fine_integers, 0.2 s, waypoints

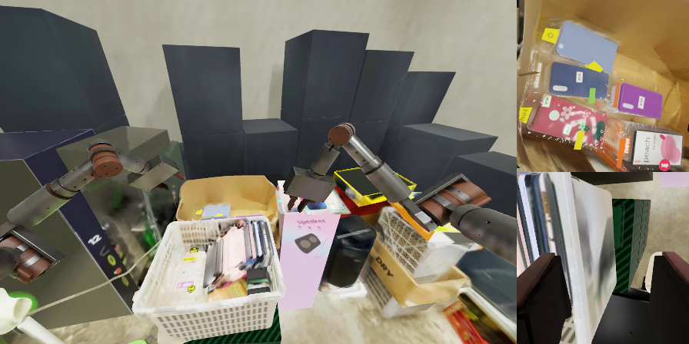R 637 -135 1002, 8 31 -95, 7 -95 -31, 32. L 769 351 1022, 60 -27 -75, 25 -83 50, 72. Base. Camera 147 -1 1416, 87 0 -49, 0 -100 0
63671,-13473,100197,-28236,-803,-1326,3184,76870,35142,102211,25370,5596,7893,7160,0,0,0

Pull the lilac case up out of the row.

63757,-13585,100004,-28342,-738,-1534,3090,76876,35135,102222,25363,5595,7903,7161,1,-3,-3
